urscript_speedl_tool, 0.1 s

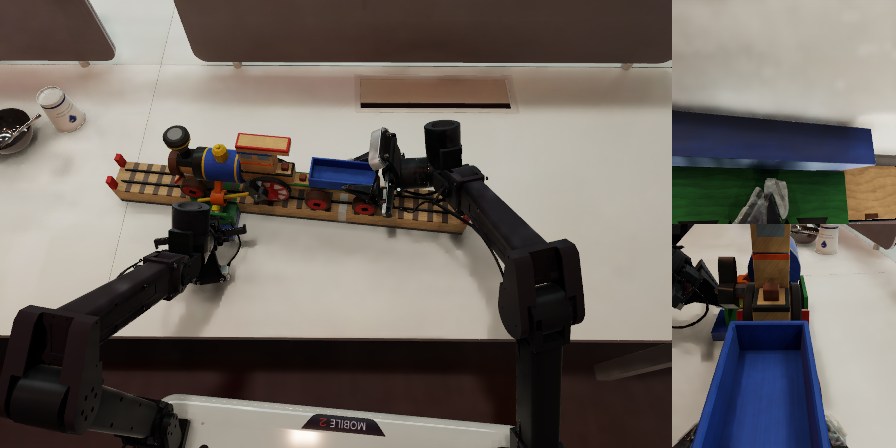R 27 742 462, -96 26 11, 12 0 99, 52. L -267 834 407, -10 71 69, -99 0 -15, 0. Camera 878, 0 90 44, 100 0 0

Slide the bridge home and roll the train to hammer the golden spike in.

speedl(in_tool([-0.026, 0.001, -0.108, 0.00, 0.00, 0.00]), a=5) # right
rq_move(225) # right
speedl(in_tool([0.000, 0.000, 0.000, 0.00, 0.00, 0.00]), a=5) # left
rq_move(255) # left
